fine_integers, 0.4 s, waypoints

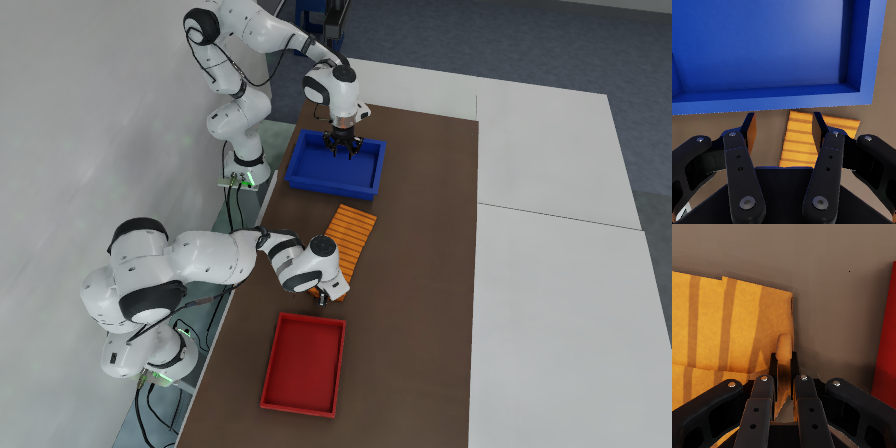R 445 -132 20, 0 0 -100, 5 -100 0, 12. L 407 329 209, 1 0 -100, 100 -5 1, 53. Camera 576 -625 1270, -11 53 -84, 98 21 1
44476,-13209,1996,-31381,-745,-79,1194,40698,32881,20897,22714,21663,72,5313

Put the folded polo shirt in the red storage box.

43967,-15372,9157,-31126,-3970,2531,12,40698,32881,20897,22714,21663,72,5281
